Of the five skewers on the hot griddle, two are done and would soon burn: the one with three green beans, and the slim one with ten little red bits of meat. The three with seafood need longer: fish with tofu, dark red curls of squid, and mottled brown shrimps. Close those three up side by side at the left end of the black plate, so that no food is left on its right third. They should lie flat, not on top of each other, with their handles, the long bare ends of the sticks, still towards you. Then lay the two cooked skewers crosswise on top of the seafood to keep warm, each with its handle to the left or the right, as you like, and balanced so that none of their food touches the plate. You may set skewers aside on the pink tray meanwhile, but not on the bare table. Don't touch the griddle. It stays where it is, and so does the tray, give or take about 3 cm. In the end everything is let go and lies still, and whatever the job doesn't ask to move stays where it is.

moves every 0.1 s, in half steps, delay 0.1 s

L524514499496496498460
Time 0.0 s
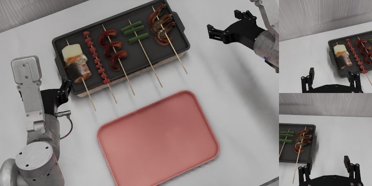C572 R555683356460560569587500550071e625671249 L454681317481558579597502522070e477672192

L549528501494492498460
L571536501493494495465
L574538500491492494483
L566534501493492495493
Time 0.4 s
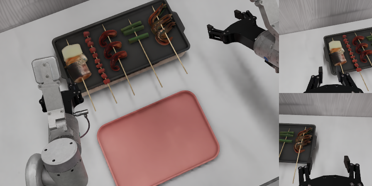C572 R555683356460560569587500550071e625671249 L464687317476562575596502529027e485674194

L568536502494494493500e540506508
L567538499491492494500e535504505
L567536499493492497500
L564532502493494495500
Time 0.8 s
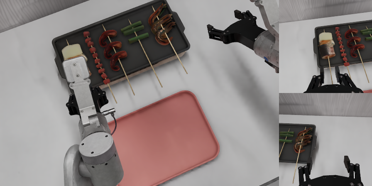C572 R555683356460560569587500550071e625671249 L476693317473566570594501535025e494675196

L554532500493494495500
L543526500495496496500e509500506
L537522500497496497500e492500503
L519512501
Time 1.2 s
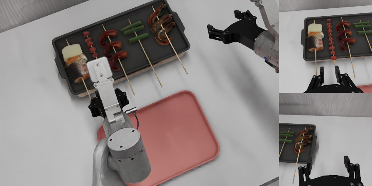C572 R555683356460560569587500550071e625671249 L485699317472569567592500539025e500675197

L514514502
L511516500498498499500
L510518497e476500505
L511514500e467500506
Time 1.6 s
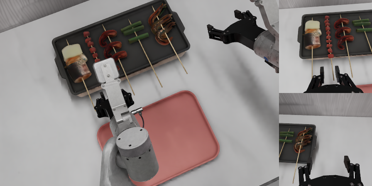C572 R555683356460560569587500550071e625671249 L488702317472570566592499540025e498676198

L504512502497500501500
L508512501
L508512501
L506508500e476500505
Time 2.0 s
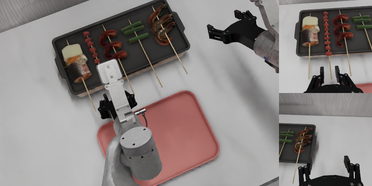C572 R555683356460560569587500550071e625671249 L489704317472571565592500540025e495676198

L504504500e476500505
hold
hold
hold
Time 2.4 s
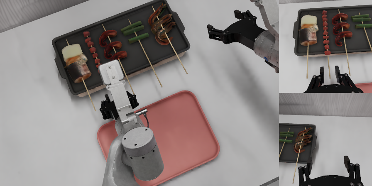C572 R555683356460560569587500550071e625671249 L489705317472571565592500540025e493676199

hold
L499514502
L498528504500498500500
L499532502
L500528500
L498516499499500502475e482498501
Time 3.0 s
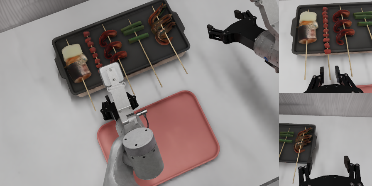C572 R555683356460560569587500550071e625671249 L489710318471570565591499541025e492675198

L498506499499500502475e486500503
L499498502500500500485
hold
hold
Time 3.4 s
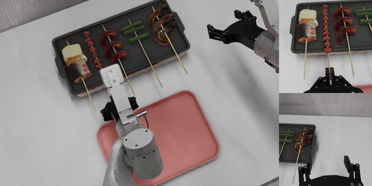C572 R555683356460560569587500550071e625671249 L489711317471571565591500541002e491675199

hold
L500484500
L500468500
L499456502
L499454502
L498470504e494500509
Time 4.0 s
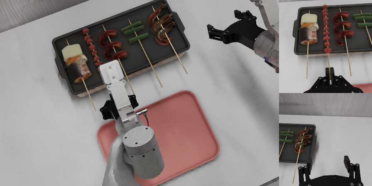C572 R555683356460560569587500550071e625671249 L489704317471571564591500541002e491676200

L499488502e489500506
L499498502
hold
hold
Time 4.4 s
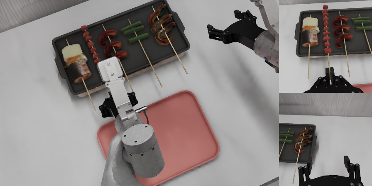C572 R555683356460560569587500550071e624671249 L489702318471571565591500541002e491676201

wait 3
R476512486497502501460 L482482501500504500498
R454524470493504501460 L465462501500506500498
R450524469492500503465 L462462504
R449522471494500504484 L457476504502508501498e450492501
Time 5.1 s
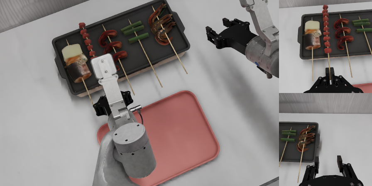C572 R550686352461562568587502548031e619673247 L485698318473571565592500539002e486675201

R446526467492504503494 L445484503500512500499e422484496
R433530458490502504500e466508488 L421480504500512504498
R452522470492500503500e488502497 L447484504501508503498
R455520473495500502500 L445488503501508503498
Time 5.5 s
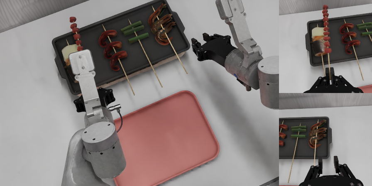C572 R540691346461565566588506546025e612675244 L474695318478571567595500531002e473671200

R446524467495504502500 L442492505500512500499e414464489
R433530458492504503500 L421492503500510504498e399450487
R451522467492502503500e487502501 L443492503500508504499
R452524470492500503500e494502509 L443494503499508502498
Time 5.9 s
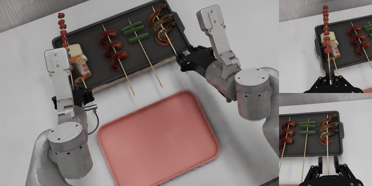C572 R530696340462567564590510543025e606675242 L464694319484571569597500523002e459664198

R451526472496502500500 L436494504500512500499
R438530462492502503500 L416492505501512503499e420434485
R457518472494500504500e492502510 L445494502501506503498e445450491
R473520482e511500522 L452496500498506504499
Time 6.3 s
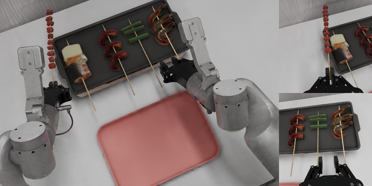C572 R521701334462569561590514541025e604676242 L451693320489570570599500515002e447655196

R482524491499500497500 L458498502500512500498
R477528487 L443494503501508503498
R479522487497500501500e507500516 L454496501499506502498
R486512492e515500521 L474498500
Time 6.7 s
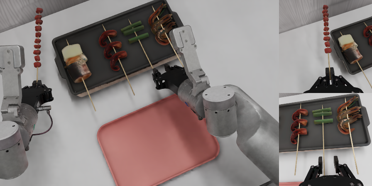C572 R518705332462570561591514540025e604676244 L444693320495571571600499508002e441648195

R496504498 L478498502499504502498
L482498501
L478496502500504500498
Re512498518 L482498501
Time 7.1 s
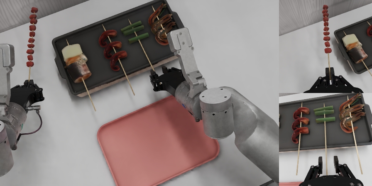C572 R517706332463570561591514540025e606676247 L440692321497571571600499505002e439645195

Re515498521 L482500501499502502498
L487500501
L485498500502504501498
L487498501
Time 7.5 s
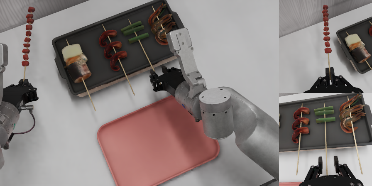C572 R517706332463570561591513540025e607675248 L437692321498570571600500503002e438644195

L492500499
Re510498513
Re508498512
hold
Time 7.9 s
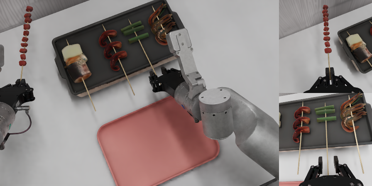C572 R517706332462570561590514541025e608675249 L436692321498570571600500503002e437643195

hold
hold
hold
R496514498499502502500
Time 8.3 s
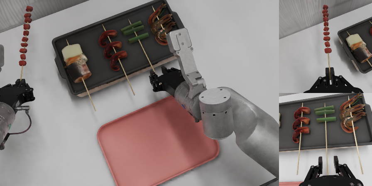C572 R517706332462570561590513540025e608675250 L436692321498570571600500503002e437643195

R494528498
R495532496500502500500
R497528497
R498516495498500499475
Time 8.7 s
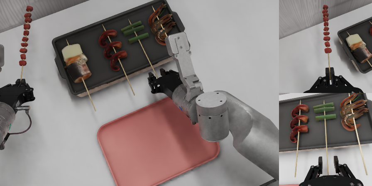C572 R516711332463569562591514539025e608675250 L436692321498570571600500503002e437643195

R500506496498500499475
R499502497500500500486e505500509
Re505498509
hold
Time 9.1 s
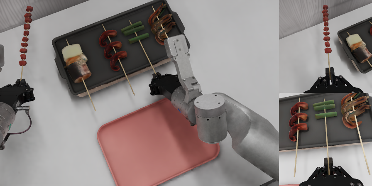C572 R516711332463570562591514539003e609675250 L436692321498570571600500503002e437643195

hold
R500484500
R502468501
R498454504
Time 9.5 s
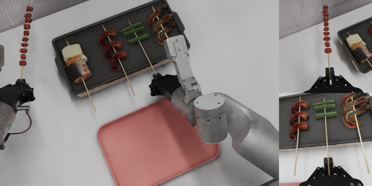C572 R516709331463570561591513540003e608675250 L436692321498570571600500503002e437643195

R501450507
R501466507
R501484507e502500512
R503496508e504498512
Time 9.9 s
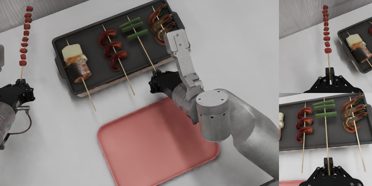C572 R516704331463570561591514539003e607675250 L436692321498570571600500503002e437643195

R501494507
hold
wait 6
R516486487498490499498
R532470474498478499498
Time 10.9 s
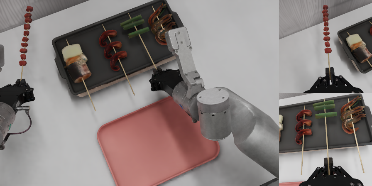C572 R516702330461570560590514542003e611674252 L436692321498570571600500503002e437643195

R551476471501470498498
R560488470502466496498
R567500469500464496498
R567502469502464496498e629432539
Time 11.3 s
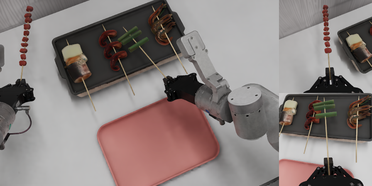C572 R524698322447570547576516563003e628668255 L436692321498570571600500503002e437643195

R568504469502464494498e625416544
R567504469502464494498
R566504471502464494498
R567504469502464494498
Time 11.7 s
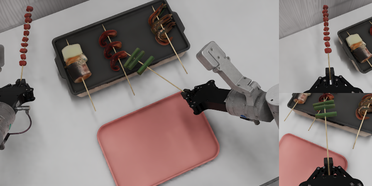C572 R535698313436571531556515582003e650651262 L436692321498570571600500503002e437643195

R567504469502464494498
R565506468502462494498
R564512470500462494498
R564516470500464494498
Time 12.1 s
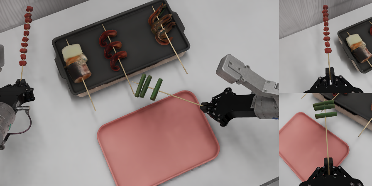C572 R545699304431571511531515594003e663631268 L436692321498570571600500503002e437643195

R561524473502464494498
R557532471502462494498
R544552477500476496498
R531564482499492497498
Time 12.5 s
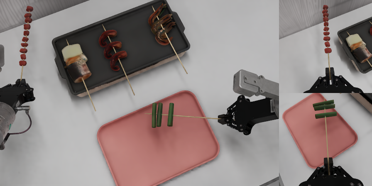C572 R556705299432573496508513599003e666621271 L436692321498570571600500503002e437643195

R518560483498498499498
R509536489
R502528494
R501532498
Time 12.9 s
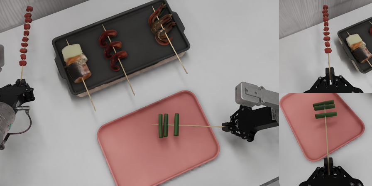C572 R558714297432573495507513599003e665624269 L436692321498570571600500503002e437643195

R498532499
R497526501
R498520499
R498514499
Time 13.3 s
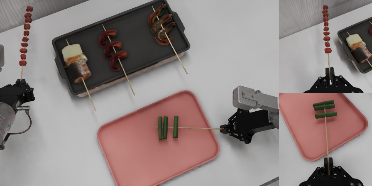C572 R558719297432573495507513599003e664628268 L436692321498570571600500503002e437643195

R498512499
R500514500
R500516500
R500516500
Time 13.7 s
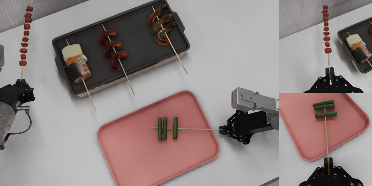C572 R558722297432573495507513599003e664630267 L436692321498570571600500503002e437643195

R498512499
R498506499500500500514
R498502499500500500512
R500500500500500500510
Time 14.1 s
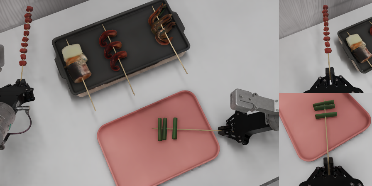C572 R558723297432573495507513599012e663632267 L436692321498570571600500503002e437643195

hold
hold
hold
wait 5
R498470504500502500511
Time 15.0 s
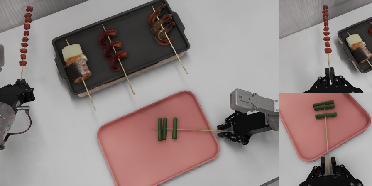C572 R558723297432573495507513599014e664630267 L436692321498570571600500503002e437643195

R496438509500506500511
R482424527502520501508
R467430534502532501500
R449448531502534501500
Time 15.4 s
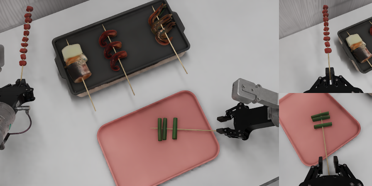C572 R554711300432573504521514597025e664628267 L436692321498570571600500503002e437643195

R440460532504532502500
R445468525502524505500
R443474529502524505500
R436480535503530503500
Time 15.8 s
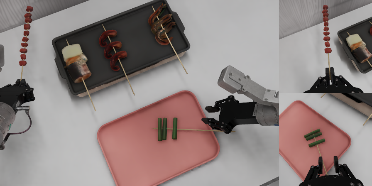C572 R545706306435574519541512591025e660639264 L436692321498570571600500503002e437643195

R440480521500524504500
R438484516500524506500
R434490525500530504500
R440492515498522506500
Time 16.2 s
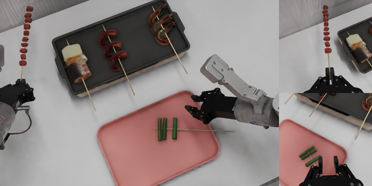C572 R534704312440572533558512580025e648655259 L436692321498570571600500503002e437643195

R438492516500522504500
R434496525501530503500
R436492515498524506500
R438492516498522504500
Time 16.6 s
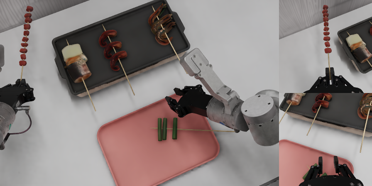C572 R522703316445571544571513569025e630668254 L436692321498570571600500503002e437643195

R436496524499528502500
R440494515498522504500
R443494514500522504500e425518500
R448496518501522503500e428512508
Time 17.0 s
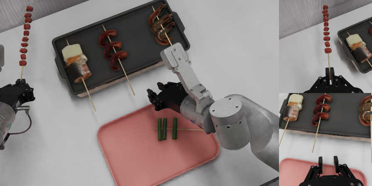C572 R513703321454571554583513554025e613674250 L436692321498570571600500503002e437643195

R447496513499518502500
R460496514499514502500
R468502509501512503500
R476508505502510501500
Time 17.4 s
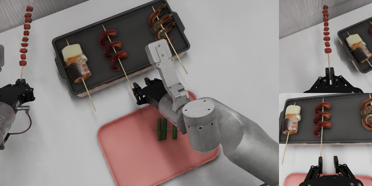C572 R505703324460570559589514544025e602676251 L436692321498570571600500503002e437643195

R480510501500506500500e485498520
R484508502500506500500e492498525
R490506509
R490508504500504500500
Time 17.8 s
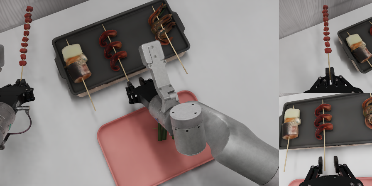C572 R502705325462570561590514540025e599676253 L436692321498570571600500503002e437643195

R486506503500506500500
R488506502
R492502499e498498514
Re504498512
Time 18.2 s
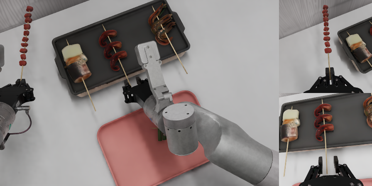C572 R500706325464570561591514538025e597676254 L436692321498570571600500503002e437643195

hold
hold
hold
hold
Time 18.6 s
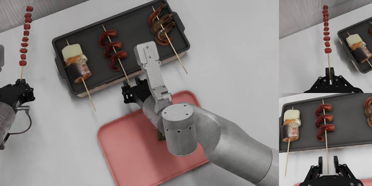C572 R500706325464570562591514538025e597675255 L436692321498570571600500503002e437643195

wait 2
R498514499
R497528497
R497520497
R497518497
R496518498
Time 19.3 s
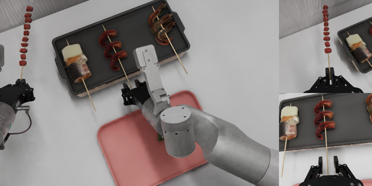C572 R500710325464570562592514538025e598675255 L436692321498570571600500503002e437643195

R499516497e506498517
R498506499500502500475e506498517
R500500504502502501475
R499498502500500500486
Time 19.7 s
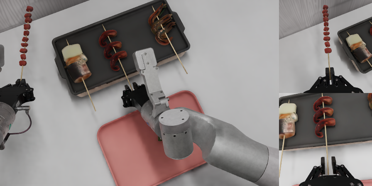C572 R499712325464570562592514537003e598675257 L436692321498570571600500503002e437643195

hold
hold
hold
R499484497
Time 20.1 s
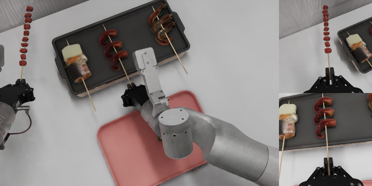C572 R500712325464570562592513537003e598675257 L436692321498570571600500503002e437643195

R499468497
R499472502
R500488506
R503496508
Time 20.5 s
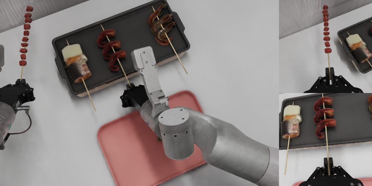C572 R499708323464570561591513538003e598675257 L436692321498570571600500503002e437643195

R503496508
R503496508
R503496508
R502498505
R500498504
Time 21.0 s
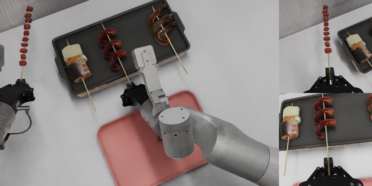C572 R499708324464570561592514538003e598675257 L436692321498570571600500503002e437643195

hold
hold
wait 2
R482500491
R468500483
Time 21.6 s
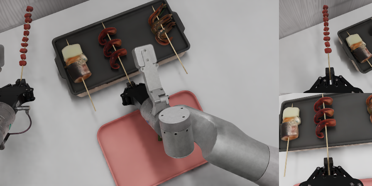C572 R499708324465570562592513537003e596675257 L436692321498570571600500503002e437643195

R465498479
R470502479
R473506482
R474508483
